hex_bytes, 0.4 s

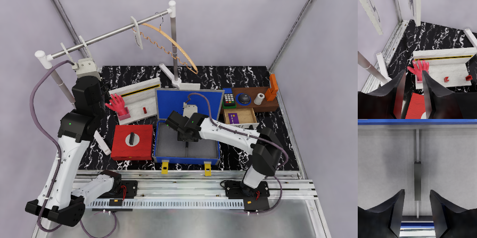R 41 833 386, 3 87 49, 100 -1 -4, 38. L -301 566 467, -29 25 92, 96 3 29, 24. Camera 947, 0 86 50, 100 0 0

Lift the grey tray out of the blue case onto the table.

7C57D58D382E80C8288D27FB8068117FE8187EDB79
